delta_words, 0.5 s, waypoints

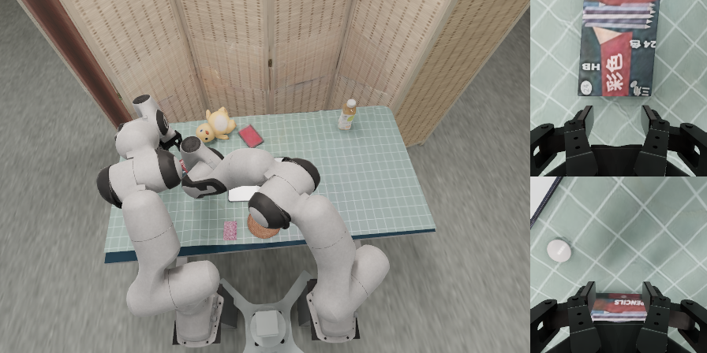R -313 1174 634, -12 99 12, -72 0 -70, 50. L -449 1176 770, 12 99 -12, -71 1 -70, 50. Camera 1235, -2 88 48, 100 2 0

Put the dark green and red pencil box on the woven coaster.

R left 11 away 6 tipaway 1 cw 1 open 1 L left 10 away 10 tipnear 1 cw 2 open 1
